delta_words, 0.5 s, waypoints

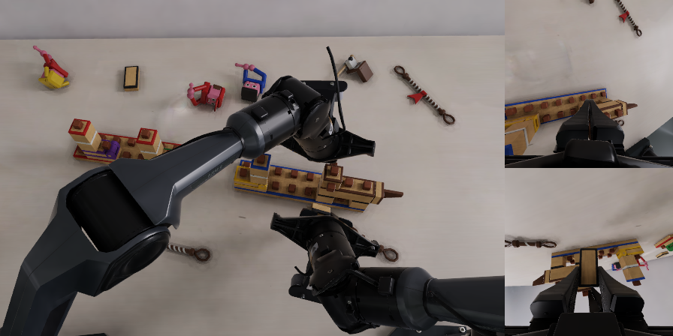R 111 608 230, 3 73 69, -96 -17 22, 31. L 139 590 341, 37 91 20, 90 -30 -31, 0. Camera 698, 0 88 47, 100 0 0

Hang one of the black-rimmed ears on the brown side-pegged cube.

R right 20 up 3 away 21 tipaway 5 ccw 2 tipright 10 close 31
